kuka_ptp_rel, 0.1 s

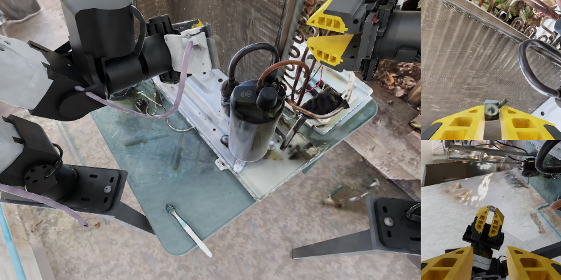R joints 24 61 19 20 -40 82, 232 -89 456, 39 87 -29, -22 -21 -95, 26. L joints -42 74 11 45 -3 58, 260 88 410, 74 -60 -30, -52 -23 -82, 11. Camera -89 7 722, 44 12 -89, 13 -99 -7

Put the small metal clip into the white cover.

R: PTP_REL {A1 4.66, A2 -0.29, A3 -0.49, A4 1.86, A5 4.39, A6 3.30}
R: GRIP(27.3)
L: PTP_REL {A1 -1.40, A2 -0.23, A3 1.03, A4 -0.77, A5 0.82, A6 2.38}
L: GRIP(7.9)
